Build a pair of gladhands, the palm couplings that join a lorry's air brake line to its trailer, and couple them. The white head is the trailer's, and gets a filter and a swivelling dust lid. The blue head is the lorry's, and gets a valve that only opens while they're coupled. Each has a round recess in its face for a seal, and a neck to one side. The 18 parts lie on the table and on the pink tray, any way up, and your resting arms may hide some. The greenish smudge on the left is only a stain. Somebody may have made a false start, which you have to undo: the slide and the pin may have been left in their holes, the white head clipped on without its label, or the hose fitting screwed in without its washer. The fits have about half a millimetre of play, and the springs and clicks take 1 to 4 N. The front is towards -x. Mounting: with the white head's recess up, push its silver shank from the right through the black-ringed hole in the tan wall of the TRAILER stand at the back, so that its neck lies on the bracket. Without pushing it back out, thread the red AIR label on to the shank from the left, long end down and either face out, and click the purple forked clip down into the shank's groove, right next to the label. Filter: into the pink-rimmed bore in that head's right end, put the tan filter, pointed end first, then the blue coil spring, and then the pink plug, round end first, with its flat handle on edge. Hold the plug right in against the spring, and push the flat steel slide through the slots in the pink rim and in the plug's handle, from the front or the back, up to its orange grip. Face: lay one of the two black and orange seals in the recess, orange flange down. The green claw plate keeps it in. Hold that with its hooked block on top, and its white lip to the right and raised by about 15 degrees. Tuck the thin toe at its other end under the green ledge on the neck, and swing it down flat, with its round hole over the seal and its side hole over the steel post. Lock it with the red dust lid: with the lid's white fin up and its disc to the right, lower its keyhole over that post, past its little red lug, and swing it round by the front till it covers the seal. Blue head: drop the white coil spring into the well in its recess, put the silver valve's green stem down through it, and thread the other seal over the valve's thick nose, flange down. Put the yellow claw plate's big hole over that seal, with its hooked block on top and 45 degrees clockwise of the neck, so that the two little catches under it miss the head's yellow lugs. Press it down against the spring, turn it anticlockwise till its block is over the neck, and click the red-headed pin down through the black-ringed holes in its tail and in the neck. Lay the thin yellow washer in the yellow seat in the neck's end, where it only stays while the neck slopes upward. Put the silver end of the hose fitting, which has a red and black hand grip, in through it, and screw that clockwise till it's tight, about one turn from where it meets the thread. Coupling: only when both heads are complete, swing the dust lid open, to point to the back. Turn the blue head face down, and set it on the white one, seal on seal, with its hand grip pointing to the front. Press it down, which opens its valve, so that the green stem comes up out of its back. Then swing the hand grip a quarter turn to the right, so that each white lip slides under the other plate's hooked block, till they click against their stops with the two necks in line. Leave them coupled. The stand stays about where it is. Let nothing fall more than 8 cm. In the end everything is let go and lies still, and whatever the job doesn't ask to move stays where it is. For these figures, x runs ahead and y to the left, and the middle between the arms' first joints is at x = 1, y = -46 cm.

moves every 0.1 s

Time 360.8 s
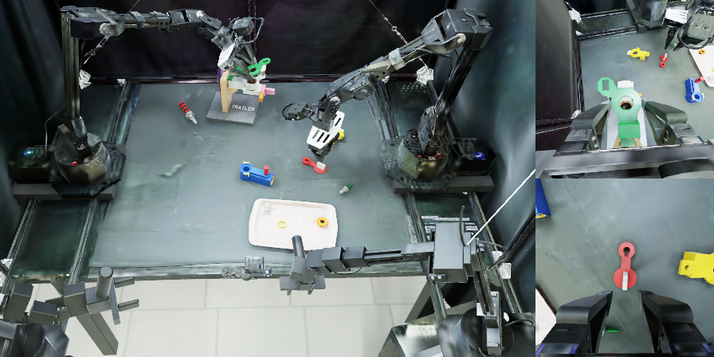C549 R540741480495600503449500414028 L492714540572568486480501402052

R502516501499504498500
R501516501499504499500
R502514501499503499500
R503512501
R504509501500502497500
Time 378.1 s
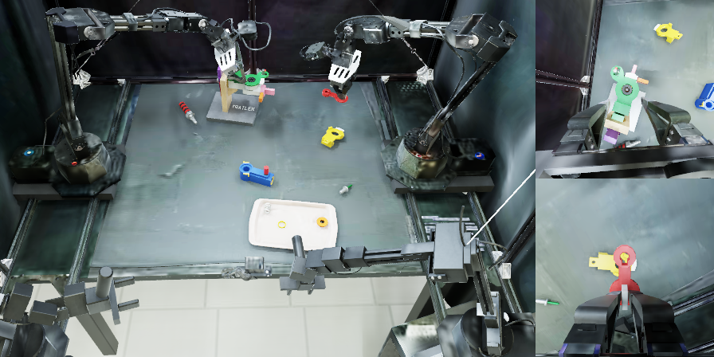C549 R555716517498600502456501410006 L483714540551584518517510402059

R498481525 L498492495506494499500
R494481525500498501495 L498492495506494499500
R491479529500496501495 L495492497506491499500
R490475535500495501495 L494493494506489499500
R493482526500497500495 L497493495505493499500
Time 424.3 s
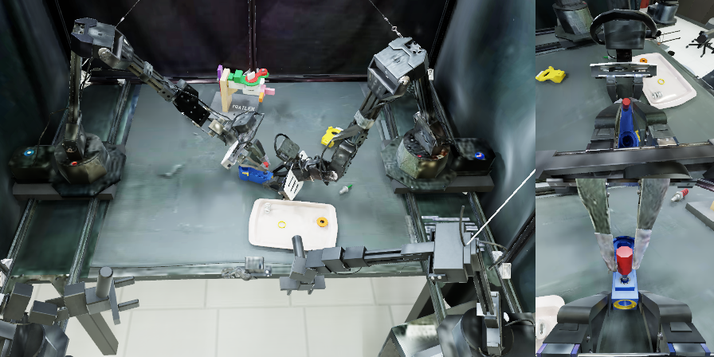C549 R500752467420550533462500407027 L500737467579551466462498408012

R501502501 L501492501
R501502501 L501495501
R501502501 L501497500
R501502501
R501502500
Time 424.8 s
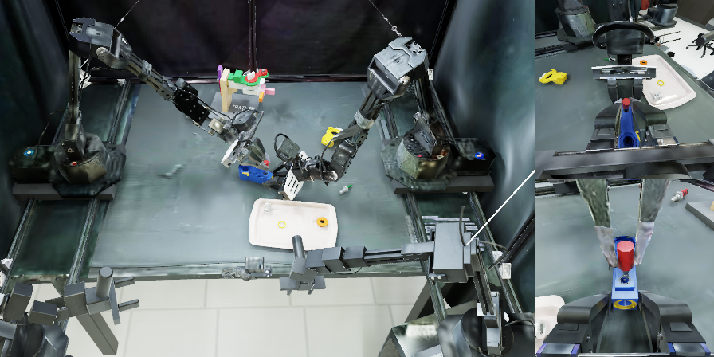C549 R500752467420550533462500407027 L501736467580550467462499408012

R501502501500500500520 L501491495500499500490
R501502501500500500520 L501482491499498501490
R501502501500500500514 L502477479495493503490
R502503501 L503476469493488505490
R507500500 L500485469491485507490
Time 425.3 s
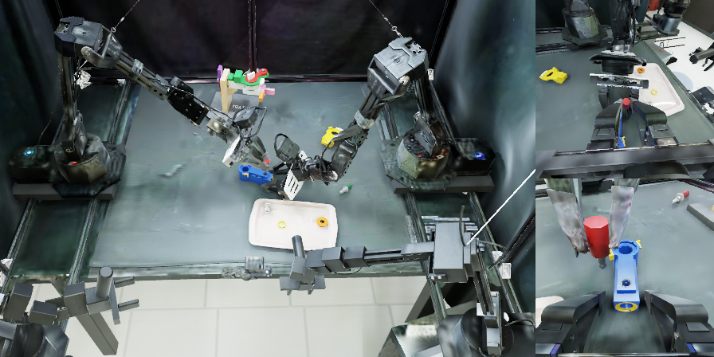C549 R500751467419549532463499407046 L501729460581552473473492404012

R511498498 L497493475490484509490
R515495497 L494501485489483511490
R516494496 L492503490489483511490
R517493495 L490506492489484512490
R518494495500499498500 L489508491490484512490
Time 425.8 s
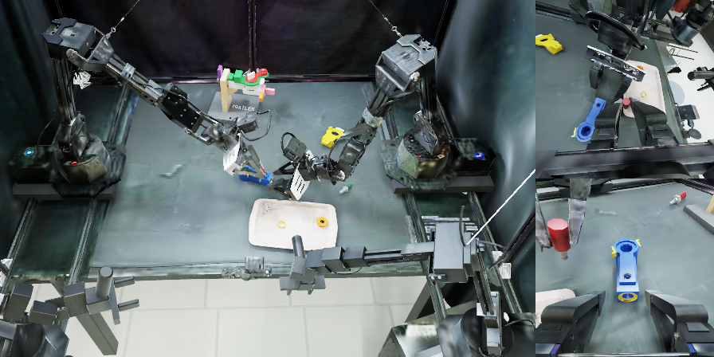C549 R504748465419549532463498407046 L497730454576563484501474403012

R515491482496493496484 L488509493490485513490
R512491471492488494484 L487511495491486513490
R509495476494490495490 L492507497494490508490
R507498475495487494500 L490509498494490509490
R506499472494484492500 L488510498493489511490
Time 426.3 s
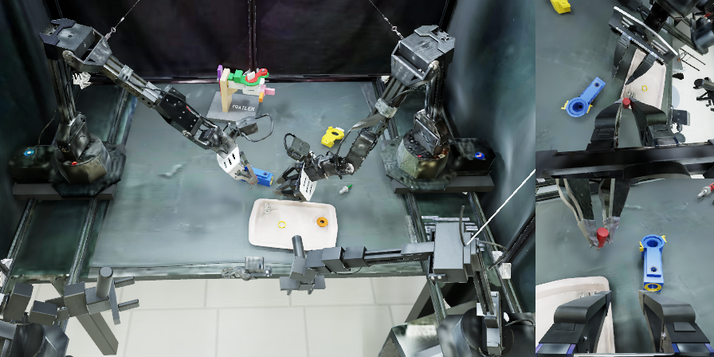C549 R507744453418556514478491403031 L492734452567574490526465410012

R507498468494482491500 L485512497491487513490
R508498469495481490500 L485512497491487514490
R511497472496481490500 L484513498490487514490
R512496474497481490500 L484513498490486514490
R515496477498481489500 L483515499490487515490
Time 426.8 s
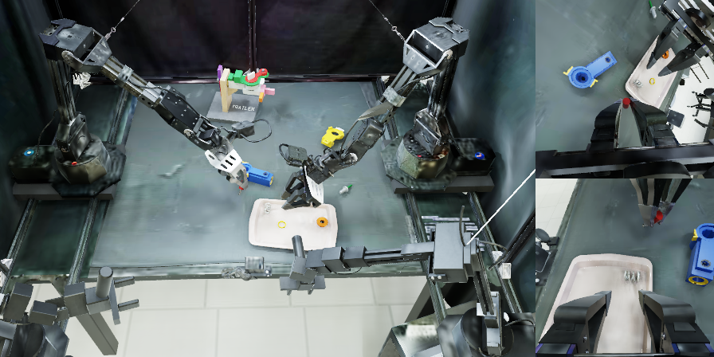C549 R512742439428568486506485401031 L484739451552585491551460424012

R517497481500482489500 L483515500490486515490
R520498486502483488500 L483516500490486516490
R522499490503483488500 L483517502490486516490
R524500495504483487500 L483517502490486516490
R525501499506484487500 L484516502490486516490
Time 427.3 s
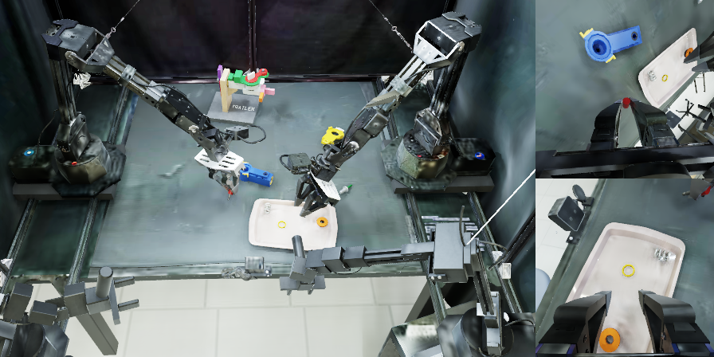C549 R522741433447580471530485406031 L477743450535593486574464444012

R527503504508485487500 L485514502489486516490
R527503509510485487500 L485513501489487516490
R527503514511486486500 L486512501488486516490
R528504518511488486500 L487511501488486516490
R528503522512489486500 L488509501488486515490
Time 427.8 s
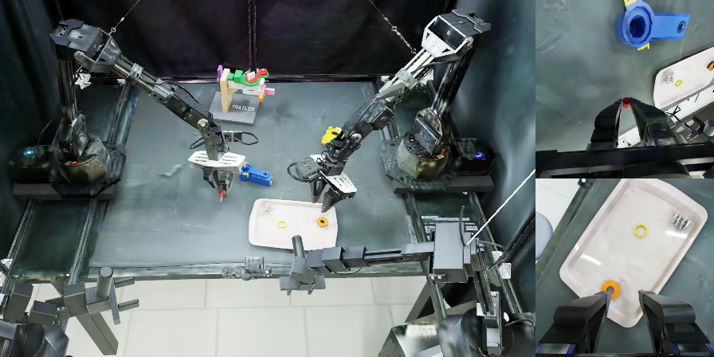C549 R535742438471592474549491413031 L471745450518595475591474467012

R527502525513490486500 L489508501488486515490
R527501529514491486500 L491507502487486515490
R527500531515492486500 L492506502487486515490
R525499532515493486500 L494508504487487514490
R521500529513495488500 L495510505488488512490
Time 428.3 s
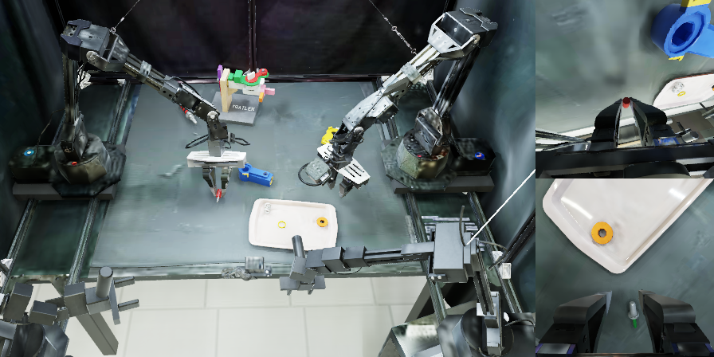C549 R547742450493599492560498420031 L468746450507591460599488490012

R516500525511497490500 L496510505490490510490
R512506518508498492500 L498511504493492507490
R508510512505499494500 L498513503495494506490
R507513509504500495500 L498512503496496505490
R508515509504501495500 L498511503496497504490
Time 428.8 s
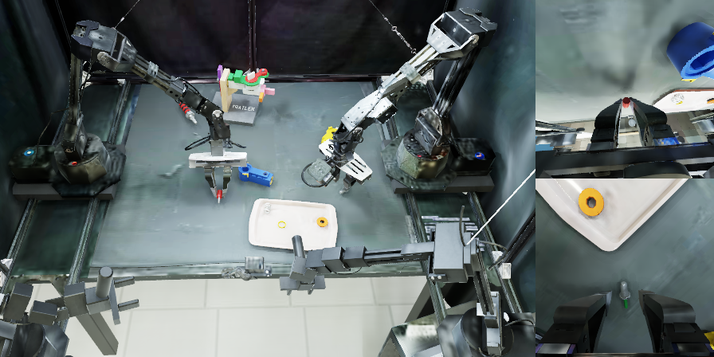C549 R550743455499600501563501422031 L468749451504588453600495500012

R508514508503501495500 L498510504497498504490
R508511506502501496500 L497511502498499503490
R507508504501501496500 L497512501
R507507503501501496500 L497513501
R506506503501501496500 L496514501
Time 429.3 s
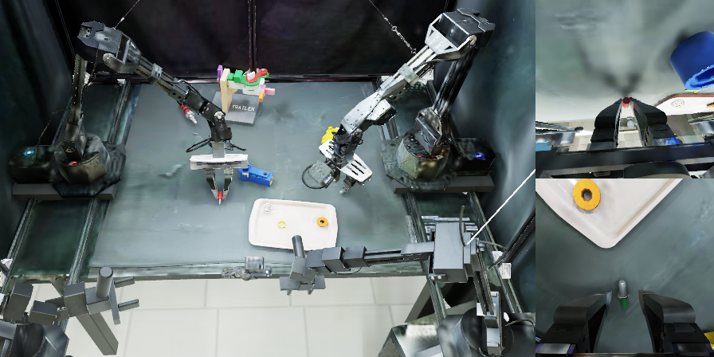C549 R551745456500600502563502423031 L469751452504587451600497502012

R506507503501501496500 L496512501
R506507503501501496500 L495509501
R506506503501501497500 L495507502
R506506503501501497500 L495507501
R505506503501501497500 L495507502
R506506503501501497500 L495506502
R506506503501501496500 L495506502
R506506503501501496500 L495506501
R506506503501501497500 L495506501
R505506503501501497500 L495506501
R505506503501501497500 L495506501
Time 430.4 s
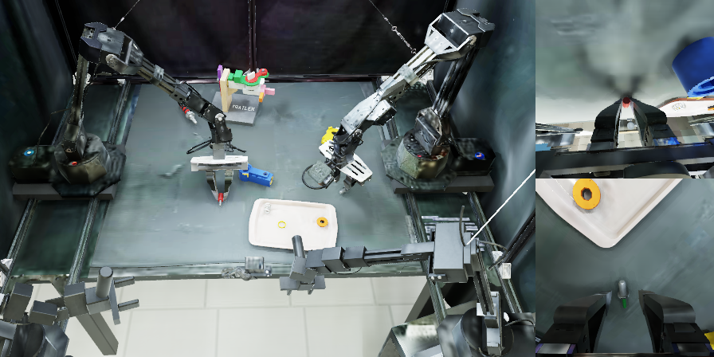C549 R551745456500600502563502423031 L469753452504587451600497502012

R506506503501501496500 L496504500
R506506503501501496500 L497503500
R505506503501501497500 L497502500
R505506503501501497500 L497502500
R505506503501501497500 L497502500
R506506503501501496500 L497502500
R506506503501501496500 L497502500
R505505503501501497500 L497502500
R505505503501501497500 L498501500
R505506503501501497500
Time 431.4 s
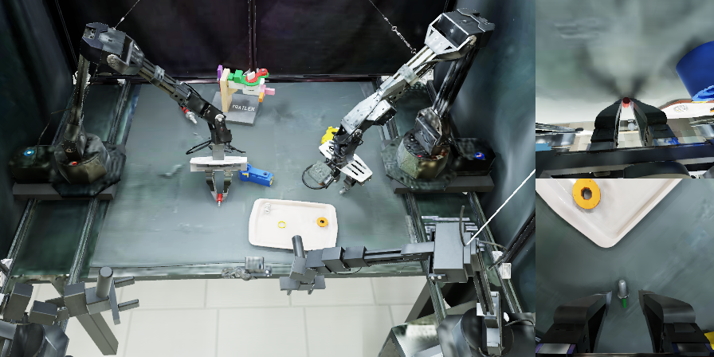C549 R551745456500600502563502423031 L468754452503587451600498502012

R505506503501501497500
R505506503501501497500
R506506503501501496500
R506505502501501496500
R506506503501501496500 L500501500
R506506503501501497500
R504505502501501497500 L500501500500500500517
R505506502501501497500 L500501500500500500517
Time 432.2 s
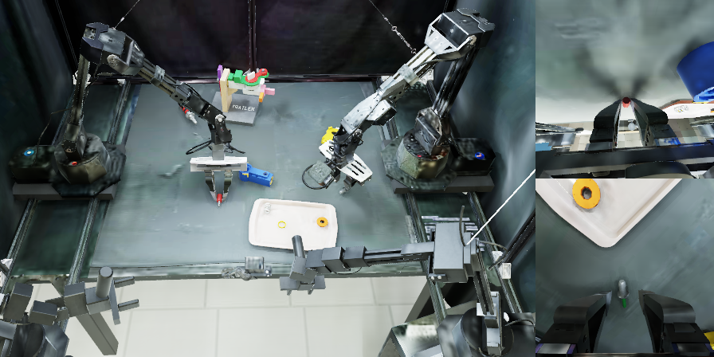C549 R551745457500600502564502423031 L468754452502587451600499502020

R505505502501501497500 L500501500500500500514
R505505502501501497500
R505505502501501497500
R505505502501502497500
R505505502501501497500
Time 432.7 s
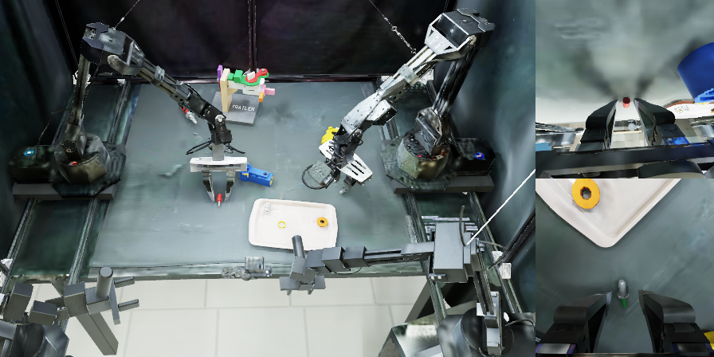C549 R551745457500600503563502423031 L468754452502587450600499502028

R505506502501501497500
R505505502501501497500
R505505502501501497500
R506506502501501496500
R505505502501501497500
R505505502501501497500
R505505502501501497500
R505505502501501497500
R505506502500501496500
R505506502500501496500
R504504502
R504504502
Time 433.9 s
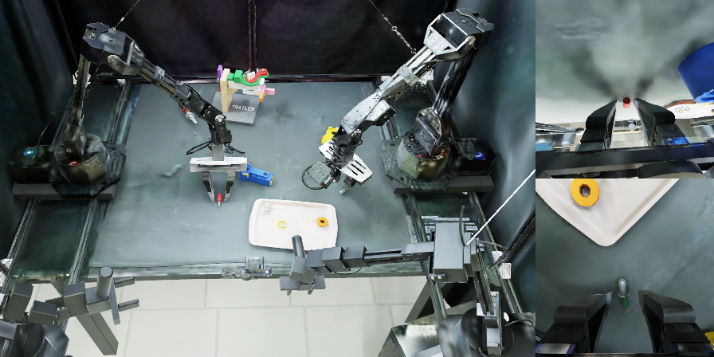C549 R552745457502600503563501422031 L468754452502587450600499502028

R504504502
R504504501
R504504502
R503503502
R504504502
R503504501
R503504501
R503503502
R504504502
R503503502
R503503502 L500495503
R503503502 L499491505
R503503502 L500486507
R503503501 L502482508
R503503501 L503480508
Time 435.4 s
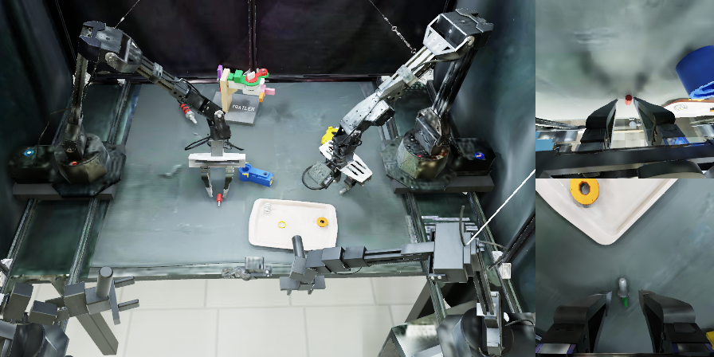C549 R552746457503600503563500422031 L466751454501587450600501502028

R502502501 L506479508
R502502501 L520477504504502498500
R501502501 L533476499507505499500
R502502501 L537478494507507500500
R502502501 L538486488508507500500
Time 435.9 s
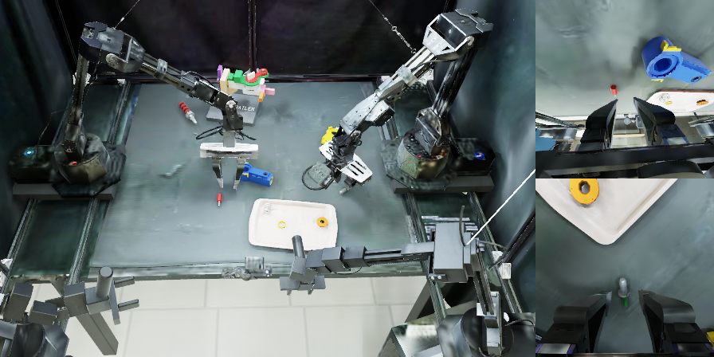C549 R552746457503600503563500422031 L474744455499589455600501499028

R502502501 L540490486509506500500
R501502501 L540491486509505499500
R502502501 L538493486509504498500
R502502500 L535493487508502497500
R501502501 L531493489507501497500
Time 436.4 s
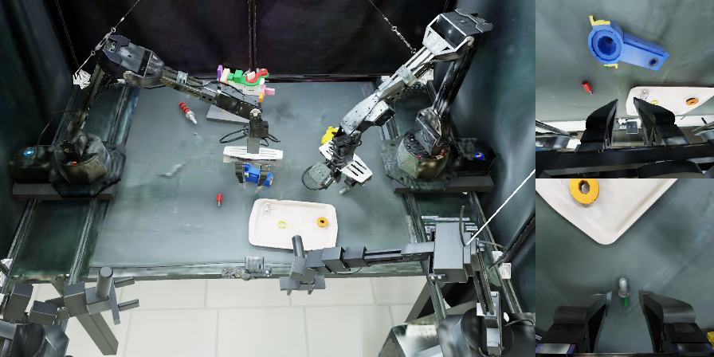C549 R552746457503600503563500422031 L489743451496594466600502494028

R501502501 L527493490506502497500
L520493493504501498500
L515497493503501497500
L513499494502500497500
L512501493502500497500
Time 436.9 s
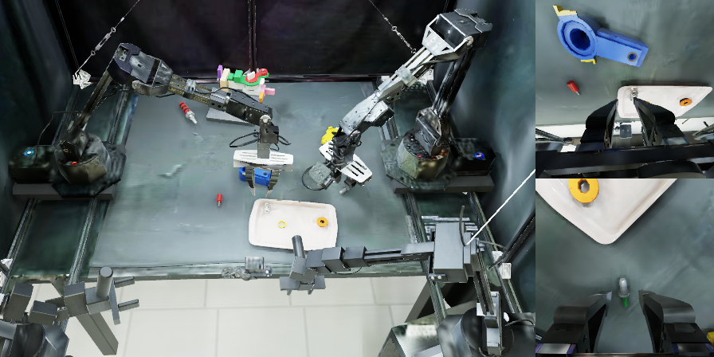C549 R552746457504600503563500422031 L496744448496596472600502493028

L511500493502500497500
L511499493502500497500
L510499493502501497500
L510498493502501498500
L508496494
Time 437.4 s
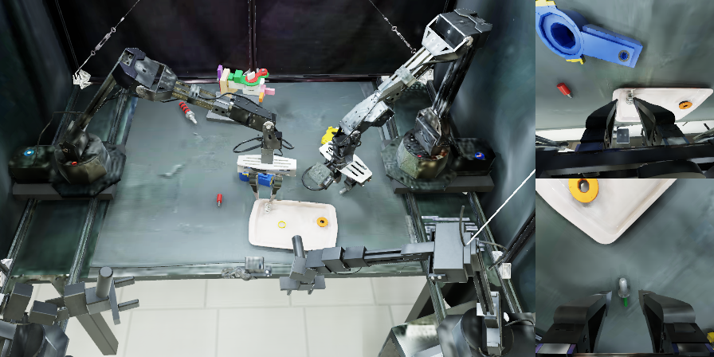C549 R552746457504600503563500422031 L498747447497597474600501493028

L507494495
L506493497
L505493497
L504493496
L505493496
L504493496
L505493496
L504493496
L505493496
L505493496
L505493496
L504494496
L508488494
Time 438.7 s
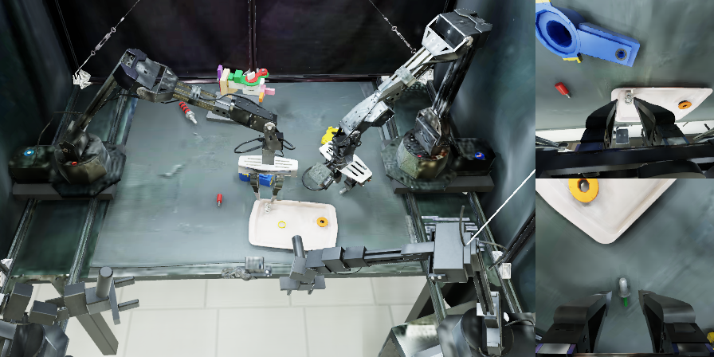C549 R552746457504600503563500422031 L499746446497597475600501493028

L511483491
L508486493
L504493496
L502498499
L501499501
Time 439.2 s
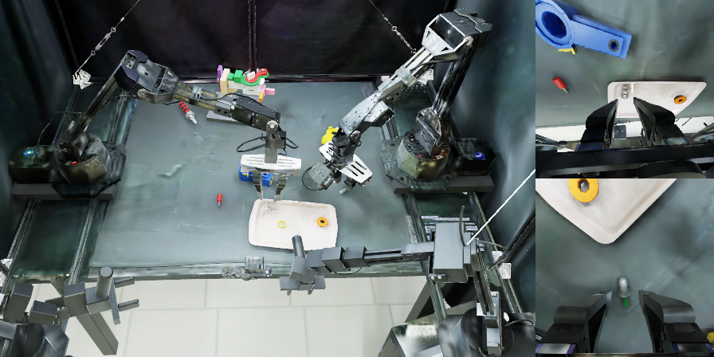C549 R552746457504600503563500422031 L501744445498597475600501492028

L500500501
L498501501
L498501502
L498500501
L499498501
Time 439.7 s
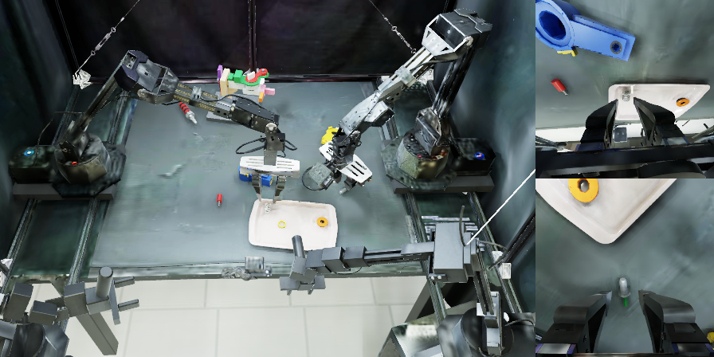C549 R552746457504600503563500422031 L500746445497597475600501493028

L500496501
L500495501
L500495501
L501495501
L502494501
L501495501
L501494501
L501495501
L502494501
L502494501
L501495501
L501495501
L501495501
L501495501
L501495501
L501495501
L501495500
L501495500
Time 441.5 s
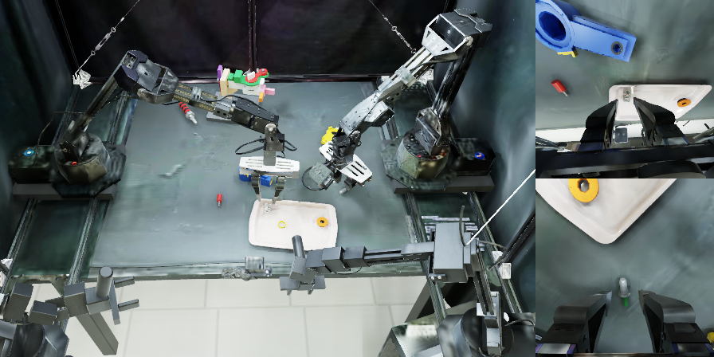C549 R552746457504600503563500422031 L500746445497597475600501492028

L501495500
L500497501
L500498500
hold
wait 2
R501504500 L500504499
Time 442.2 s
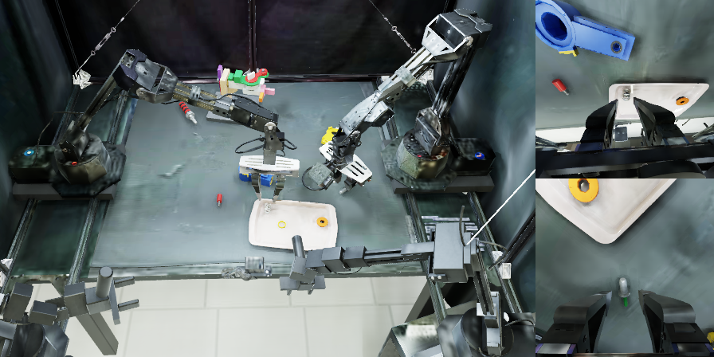C549 R552746457504600503563500422031 L500745445498597475600500492028

R501509500 L501510498
R501512500 L501514498
R501511500 L500516497500501500500
R501510500 L498519497
R501506500 L497517496
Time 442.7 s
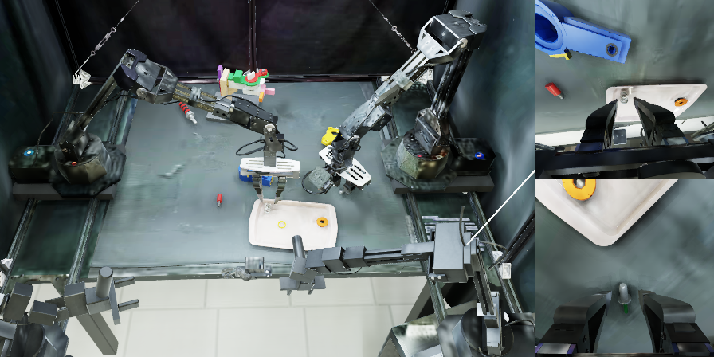C549 R552750457503600503563500422031 L501747445501597475600497492028

R501506500 L497517496
R501507500 L497518497
R501508500 L497519496
R501507500 L497518496
R501505500 L497515496500501503500
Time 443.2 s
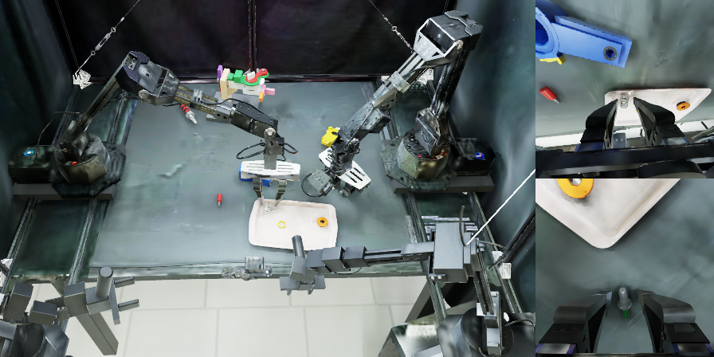C549 R552753457503600503563500422031 L502750445501597475600497493028

R501503500 L497513496
R501502501 L497511496
L498509496
L498509496
L498509496
R502501500 L498509496
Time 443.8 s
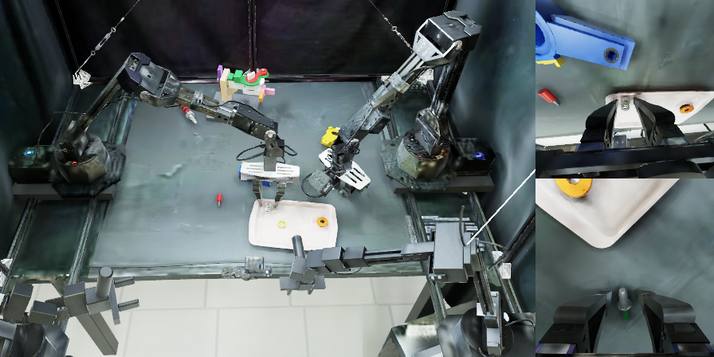C549 R552753457504600503563500422031 L501752445499597475600499492028

L499506496
L500502497
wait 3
L502499500
hold
hold
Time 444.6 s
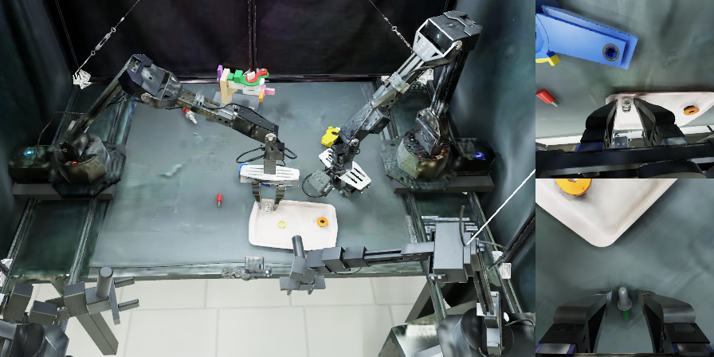C549 R553753457504600503563500422031 L500753444498597475600500491028

hold
R500500500500499500469 L501500500499500499481
R499500500500499501469 L500500500500500500481
R500500500501499501483 L500500501500500500489
R500500500500500500492 L500500501500500500493
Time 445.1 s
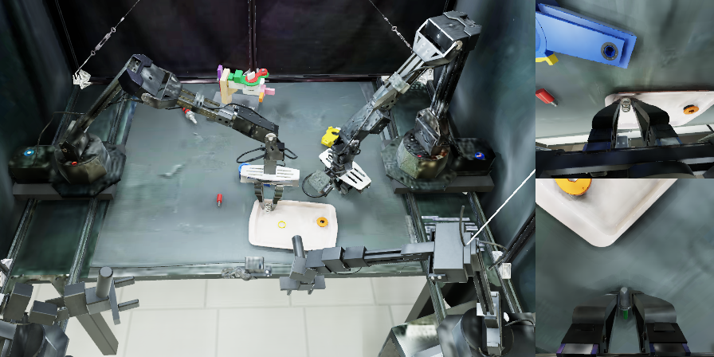C549 R553753457504600503563500422008 L501753444498597475600499491017

R499500500500500500492 L500500501500500500493
R500500500500500500492 L500500501500500500493
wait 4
L500494501
L499487500
L498476498502504494490
L499464497503508487490
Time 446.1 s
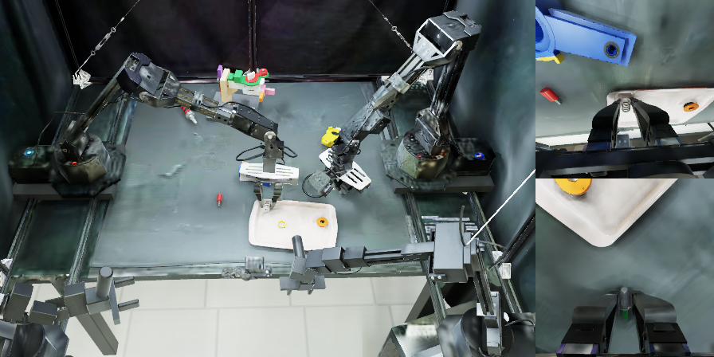C549 R553753457504600503563500422008 L500750444500597476599497488017

L498467498505512482490
L497478499506513481490
L496487502506512482490
L496490504506512482490
L496492506507512482490
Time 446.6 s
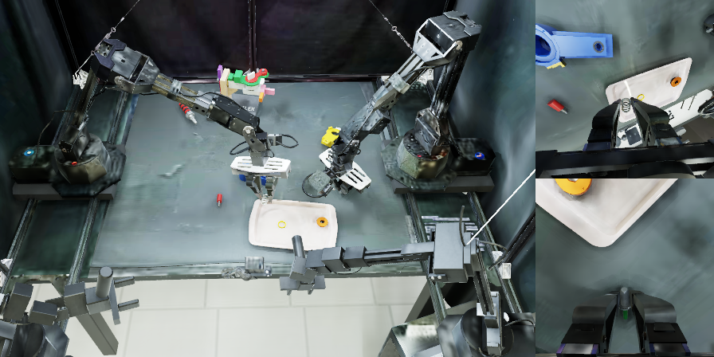C549 R553753457504600503563500422008 L500743444520596480592475470017

L496492507508512482490
L496492507508512482490
L496493507509513483490
L496493508509513483490
L495494509510513483490
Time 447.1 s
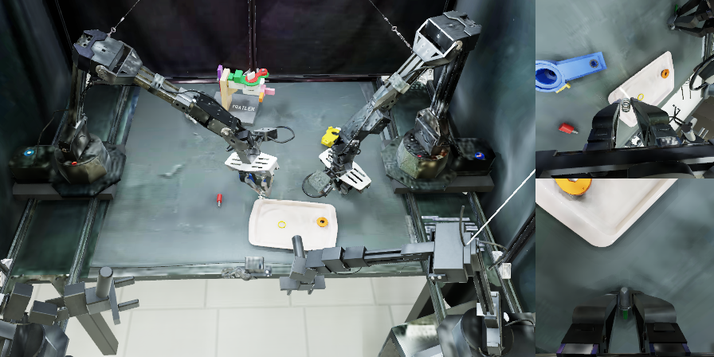C549 R553753457504600503563500422008 L499741448543589485573456448017

L495494510510512483490
L495495509510513483490
L494496510510513484490
L495495511511512484490
L494496513511511484490
